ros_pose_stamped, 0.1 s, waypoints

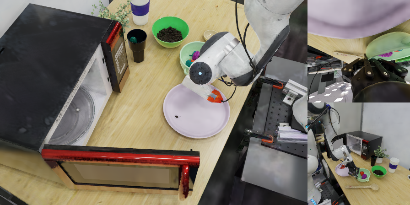R 379 -91 42, -6 -73 -68, 97 -22 15, 8. Camera 339 714 972, 19 -50 -84, -94 -35 0
pose: {position: {x: 0.3793, y: -0.0912, z: 0.0422}, orientation: {x: 0.734, y: 0.551, z: -0.263, w: 0.297}}
gripper: {position: 0.0082}

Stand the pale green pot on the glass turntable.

pose: {position: {x: 0.3769, y: -0.0886, z: 0.0857}, orientation: {x: 0.733, y: 0.557, z: -0.259, w: 0.292}}
gripper: {position: 0.0000}
